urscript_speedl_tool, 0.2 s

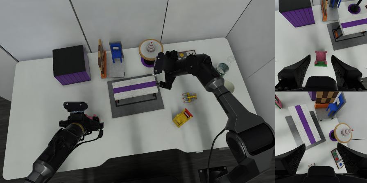R 99 680 356, -40 86 31, 20 -24 95, 99. L -205 726 165, 2 87 49, 100 1 -5, 66. Camera 860, 0 93 37, 100 0 0

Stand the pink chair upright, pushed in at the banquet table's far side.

speedl(in_tool([0.000, 0.000, 0.000, 0.00, 0.00, 0.00]), a=5) # right
rq_move(0) # right
speedl(in_tool([-0.001, 0.006, 0.094, 0.02, 0.00, -0.04]), a=5) # left
rq_move(87) # left
